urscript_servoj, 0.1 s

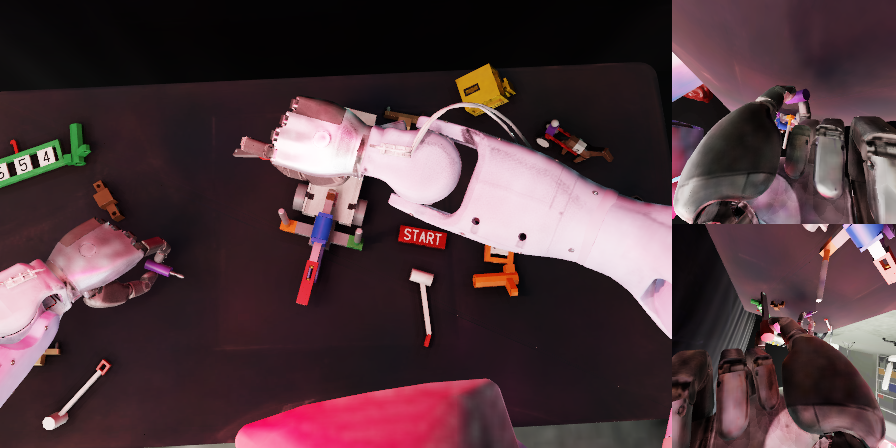R joints 88 -30 -9 86 -119 -16 4, 495 83 216, 34 50 -80, -51 -62 -60, 15, tips -48 -77 196, -45 -100 196, -28 -75 101, -8 -76 93, 11 -84 84. L joints 88 -72 -30 91 -104 -20 24, 386 277 72, 0 -30 -95, 90 -42 13, 13, tips -44 84 192, -44 105 191, -28 79 97, -7 80 91, 12 87 82. Camera 240 24 946, 20 -2 -98, -11 -99 0
servoj([1.5402, -0.5315, -0.1644, 1.4981, -2.0797, -0.2811, 0.0678]) # right
rq_move(213) # right
set_thumb([-0.048, -0.077, 0.196]) # right
set_index([-0.045, -0.100, 0.196]) # right
set_middle([-0.028, -0.075, 0.101]) # right
set_ring([-0.008, -0.076, 0.093]) # right
set_little([0.011, -0.084, 0.084]) # right
servoj([1.5354, -1.2548, -0.5249, 1.5798, -1.8237, -0.3561, 0.4117]) # left
rq_move(221) # left
set_thumb([-0.044, 0.084, 0.192]) # left
set_index([-0.044, 0.105, 0.191]) # left
set_middle([-0.028, 0.079, 0.097]) # left
set_ring([-0.007, 0.080, 0.091]) # left
set_little([0.012, 0.087, 0.082]) # left

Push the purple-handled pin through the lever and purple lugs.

servoj([1.5737, -0.5472, -0.1641, 1.5460, -2.0524, -0.2158, 0.0829]) # right
rq_move(255) # right
set_thumb([-0.048, -0.077, 0.197]) # right
servoj([1.5409, -1.2598, -0.5234, 1.6018, -1.8337, -0.3521, 0.3927]) # left
rq_move(255) # left
set_middle([-0.028, 0.079, 0.096]) # left
